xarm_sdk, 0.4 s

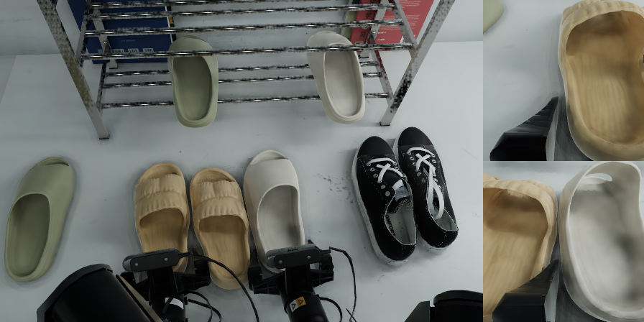R 274 9 18, 88 10 -46, 12 -99 1, 99. L 268 228 18, 81 13 -57, 14 -99 -3, 99. Camera 4 101 777, 53 -2 -85, -5 -100 0
right.set_servo_cartesian([274.5, 9.4, 17.9, 178.3, -62.4, 8.4])
right.set_gripper_position(845)
left.set_servo_cartesian([268.4, 228.3, 17.7, -177.5, -55.2, 6.1])
left.set_gripper_position(846)

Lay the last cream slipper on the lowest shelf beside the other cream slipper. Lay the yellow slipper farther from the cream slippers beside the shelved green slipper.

right.set_servo_cartesian([275.1, 10.7, 19.9, 178.8, -61.9, 8.4])
right.set_gripper_position(394)
left.set_servo_cartesian([268.3, 230.0, 20.7, -177.4, -55.9, 6.2])
left.set_gripper_position(314)
